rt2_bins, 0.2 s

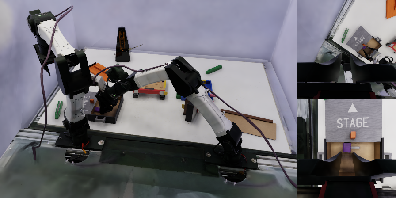R 199 268 25, -2 77 -64, 100 -1 -5, 39. L 161 448 246, 34 25 -91, 59 -81 0, 29. Camera -714 -79 863, 77 11 -63, 14 -99 0

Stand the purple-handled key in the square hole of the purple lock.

0 128 128 128 128 128 128 144 128 128 128 128 128 128 172
